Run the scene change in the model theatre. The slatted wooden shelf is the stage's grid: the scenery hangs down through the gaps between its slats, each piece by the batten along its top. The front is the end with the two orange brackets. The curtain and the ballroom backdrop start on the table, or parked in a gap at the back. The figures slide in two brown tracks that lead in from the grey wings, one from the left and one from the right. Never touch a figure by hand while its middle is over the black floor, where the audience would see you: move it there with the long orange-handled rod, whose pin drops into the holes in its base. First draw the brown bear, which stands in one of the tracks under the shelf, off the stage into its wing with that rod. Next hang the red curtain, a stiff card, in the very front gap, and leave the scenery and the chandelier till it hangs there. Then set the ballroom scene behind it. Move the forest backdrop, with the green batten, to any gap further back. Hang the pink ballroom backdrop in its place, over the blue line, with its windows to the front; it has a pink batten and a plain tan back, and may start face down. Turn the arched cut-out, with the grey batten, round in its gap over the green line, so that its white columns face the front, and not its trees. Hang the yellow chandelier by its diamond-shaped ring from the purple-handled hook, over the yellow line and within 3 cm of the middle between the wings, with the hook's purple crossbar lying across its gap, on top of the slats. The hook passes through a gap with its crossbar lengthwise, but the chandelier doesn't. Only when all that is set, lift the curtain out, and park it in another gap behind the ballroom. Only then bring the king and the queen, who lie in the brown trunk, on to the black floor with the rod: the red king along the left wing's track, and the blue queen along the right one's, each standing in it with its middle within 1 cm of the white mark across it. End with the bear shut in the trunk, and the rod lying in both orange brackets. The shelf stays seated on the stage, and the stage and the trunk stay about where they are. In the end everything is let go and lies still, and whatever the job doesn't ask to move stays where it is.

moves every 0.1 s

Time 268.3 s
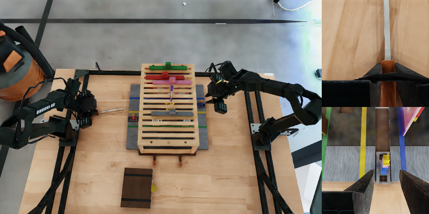C566 R557742368441581505505498600030 L421760358551585507517498401014

L501496500
L501499501
hold
hold
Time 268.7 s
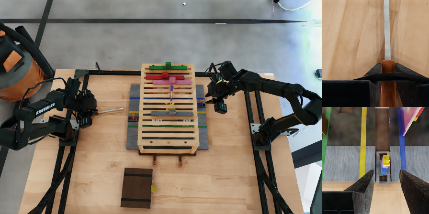C566 R557742368441581504505498600030 L422759358552585507516498401014

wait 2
L506494496499502500490
L518482488498506499490
L521479485498507498490
L512488491499503498490
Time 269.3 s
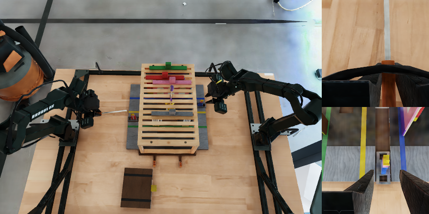C566 R557742368441581504505498600030 L427754355553585502510496401014

L503496498
hold
hold
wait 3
L501499497500502502490
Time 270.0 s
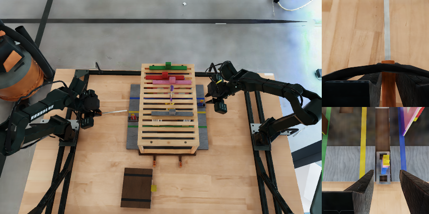C566 R557742368441581504505498600030 L428753354553585502510496401014

L505499491500506506490
L508497487501509509490
L507496489502508507490
L503498495501504504490
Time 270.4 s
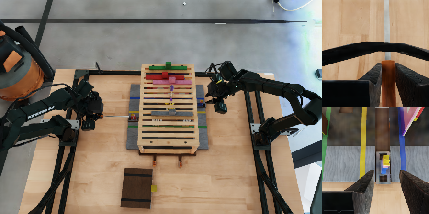C566 R557742368441581504505498600030 L429752350545589498500498400014

hold
hold
hold
hold
L501503501
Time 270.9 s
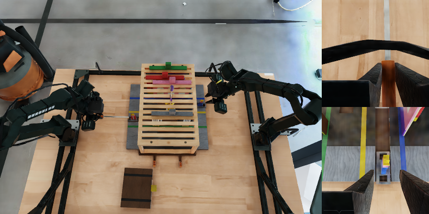C566 R557742368441581504505498600030 L430752350544590498500498400014

L503506501
L503507500
L501508499
L500508500
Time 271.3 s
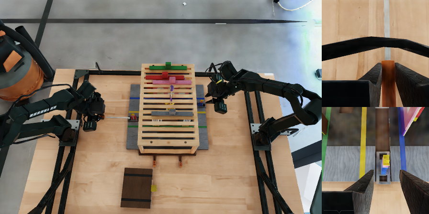C566 R557742368441581504505498600030 L430755350544590498500498400014

L500508500
L500505499
L499502499
L505501499
